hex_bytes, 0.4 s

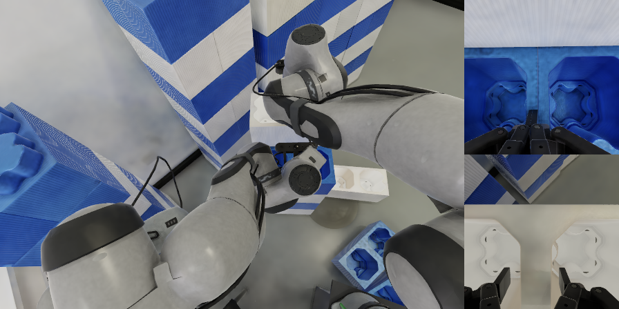R 102 684 475, 0 99 13, 100 1 -7, 62. L 89 802 305, 3 91 42, 100 0 -8, 0. Camera 1468, -15 89 43, 99 16 0

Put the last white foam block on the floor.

7FC8048088008008004B9800800800800800800FF3
